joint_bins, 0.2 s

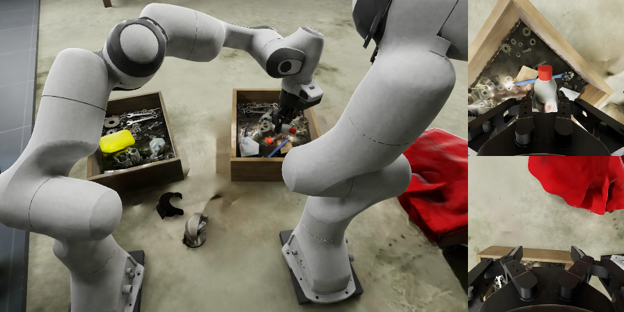R joints -12 -15 -25 -132 -7 117 17, 371 -578 322, 0 0 -100, -100 8 0, 85. L joints -20 50 -53 -82 42 103 25, 377 -279 171, -1 14 -99, -52 84 13, 33. Camera -356 -4 794, 70 -10 -71, -14 -99 0

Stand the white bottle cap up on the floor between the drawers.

128 128 128 128 128 128 128 255 149 121 123 112 111 132 152 1
